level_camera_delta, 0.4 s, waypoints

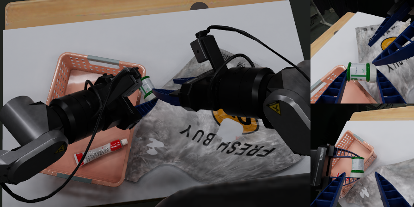R 28 753 265, -70 65 31, 70 51 51, 62. L -22 790 269, 68 57 46, 56 0 -83, 54. Camera 920, 0 96 29, 100 0 0

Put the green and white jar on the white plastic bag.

R500501500500500500501 L508498508505495492490
